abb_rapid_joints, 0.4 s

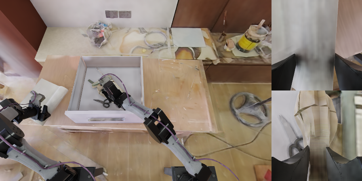R joints 46 158 129 -11 3 3, 473 169 104, 57 51 -64, 67 -75 0, 26. L joints 46 131 82 -27 33 65, 352 582 83, 54 -23 -81, -39 -92 1, 66. Camera 63 0 977, 45 -1 -89, 0 -100 1
T_ROB_R: MoveAbsJ [45.9,158.5,129.2,-10.5,3.3,2.7], vmax, fine, tool0;
T_ROB_R: g_MoveTo 26.1;
T_ROB_L: MoveAbsJ [46.1,130.7,81.7,-26.9,33.2,64.6], vmax, fine, tool0;
T_ROB_L: g_MoveTo 66.4;

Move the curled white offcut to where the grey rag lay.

T_ROB_R: MoveAbsJ [46.4,161.5,130.1,-10.4,4.2,3.9], vmax, fine, tool0;
T_ROB_R: g_MoveTo 0.0;
T_ROB_L: g_MoveTo 25.6;
